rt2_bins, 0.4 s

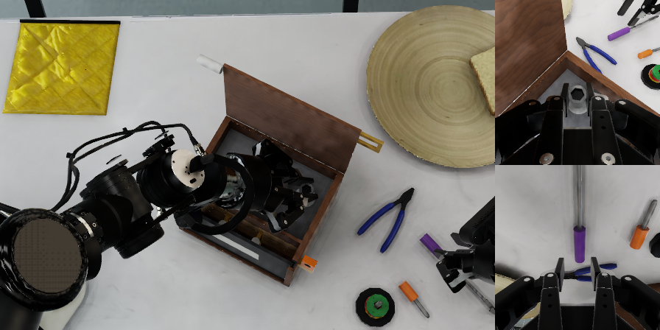R 351 -313 57, 35 27 -90, -63 77 -1, 35. L 427 -92 129, 12 -70 -71, -99 -17 -1, 22. Camera 101 5 1175, 33 -1 -94, -3 -100 0

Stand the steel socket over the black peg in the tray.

0 128 128 128 128 128 128 151 128 128 123 128 128 128 255
